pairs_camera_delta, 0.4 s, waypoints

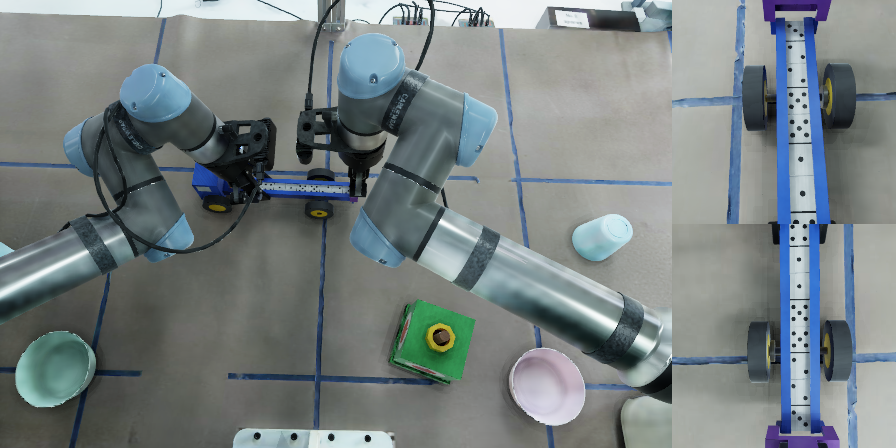R 38 -78 792, -1 34 94, 5 -94 34, 21. L -139 -70 840, 33 33 88, -4 94 -34, 33. Camera 807, 1 -35 -94

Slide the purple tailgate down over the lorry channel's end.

R: position x=-1 y=+0 z=+2 rotation rx=-0.4 ry=-0.1 rz=-0.4 grip=-21 | L: position x=+0 y=+0 z=+0 rotation rx=+0.0 ry=-0.1 rz=+0.0 grip=-33
